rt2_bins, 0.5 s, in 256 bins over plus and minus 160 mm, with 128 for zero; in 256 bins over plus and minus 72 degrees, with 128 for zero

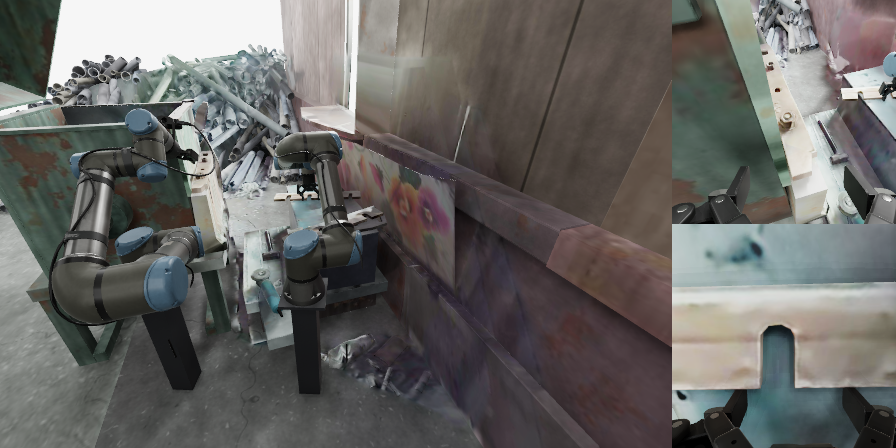R 789 -218 10, 1 -6 -100, -1 -100 6, 88. L 259 198 406, 80 15 -59, 11 -99 -10, 87. Camera -829 -426 742, 88 3 -48, 4 -100 0

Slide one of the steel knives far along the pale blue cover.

0 169 134 129 128 124 140 0 128 128 128 128 128 128 1
